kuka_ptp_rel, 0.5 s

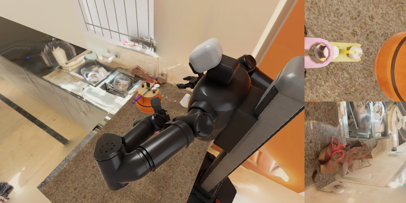R joints 51 -26 -13 -158 -36 34 -24, 344 -264 182, 89 -1 -45, -2 -100 -1, 86. L joints 43 103 18 -160 110 22 53, 245 148 160, 42 -27 -87, -54 -84 0, 43. Camera -93 565 987, 43 -50 -75, -76 -65 0

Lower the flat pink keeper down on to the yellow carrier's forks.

R: PTP_REL {A1 23.79, A2 3.15, A3 3.18, A4 16.46, A5 17.26, A6 -39.59, A7 17.58}
R: GRIP(86.1)
L: PTP_REL {A1 0.00, A2 0.00, A3 0.04, A4 -0.07, A5 0.00, A6 -0.02, A7 0.00}
L: GRIP(0.0)
